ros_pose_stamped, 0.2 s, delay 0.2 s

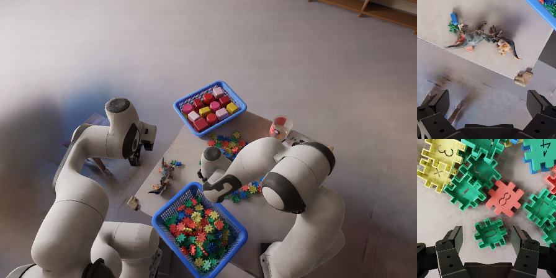R 324 16 26, -1 0 -100, -47 -88 0, 55. L 333 306 309, 2 2 -100, -100 4 -2, 85. Camera -119 24 1217, 51 1 -86, 4 -100 1
right_pose: {position: {x: 0.3243, y: 0.0163, z: 0.0257}, orientation: {x: 0.970, y: -0.243, z: -0.004, w: 0.000}}
right_gripper: {position: 0.0550}
left_pose: {position: {x: 0.3333, y: 0.3059, z: 0.3091}, orientation: {x: -0.693, y: 0.721, z: 0.000, w: 0.012}}
left_gripper: {position: 0.0849}

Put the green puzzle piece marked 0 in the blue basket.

right_pose: {position: {x: 0.3212, y: 0.0128, z: 0.0193}, orientation: {x: 0.970, y: -0.243, z: -0.004, w: 0.001}}
right_gripper: {position: 0.0552}
